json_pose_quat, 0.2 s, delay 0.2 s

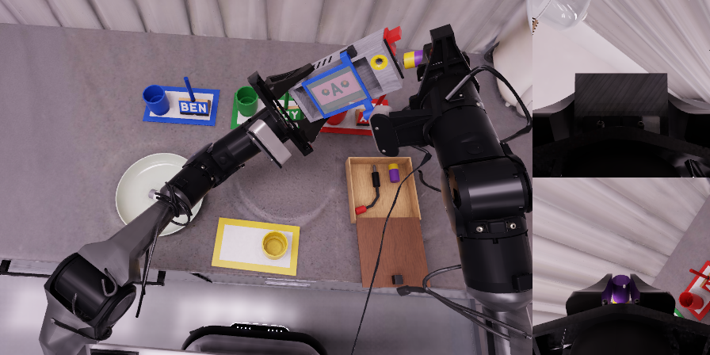R 473 -236 394, 95 -6 -30, -29 -44 -85, 21. L 477 -95 305, 47 -78 40, 41 60 68, 70. Camera 152 -26 762, 35 1 -94, 5 -100 1
{"right": {"position": [0.473, -0.236, 0.394], "rotation": [0.293, -0.675, 0.441, -0.514], "gripper": 0.021}, "left": {"position": [0.477, -0.095, 0.305], "rotation": [0.834, 0.439, 0.324, -0.078], "gripper": 0.070}}

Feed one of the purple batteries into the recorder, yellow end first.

{"right": {"gripper": 0.000}, "left": {"position": [0.476, -0.095, 0.305], "rotation": [0.834, 0.441, 0.322, -0.078], "gripper": 0.029}}
